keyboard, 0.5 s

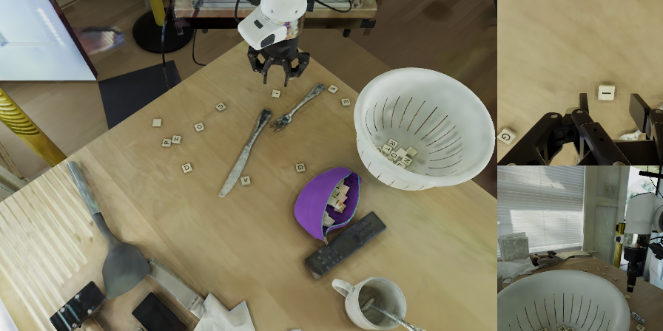R 65 670 561, -1 100 1, 98 1 -17, 46. Camera 721, 0 90 44, 100 0 0

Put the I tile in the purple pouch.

> x1
